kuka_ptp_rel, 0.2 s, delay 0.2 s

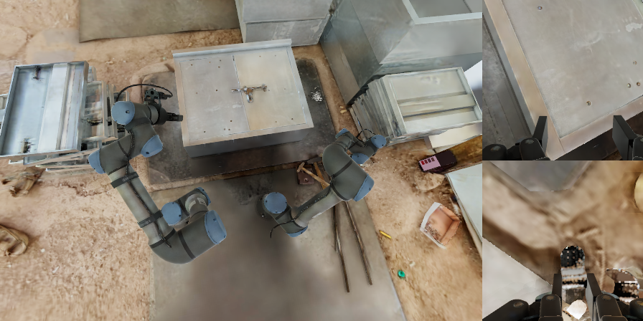R joints -145 -125 -93 -49 90 -99, 276 -905 16, 4 -4 -100, 68 -73 6, 21. L joints -64 -63 -96 -97 60 38, 407 185 490, 40 -36 -84, -34 -91 23, 56. Camera -109 -14 1374, 30 -9 -95, -11 -99 5

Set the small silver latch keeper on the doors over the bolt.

R: PTP_REL {A1 1.01, A2 2.75, A3 -1.84, A4 -0.88, A5 -0.05, A6 1.00}
R: GRIP(0.0)
L: GRIP(56.6)
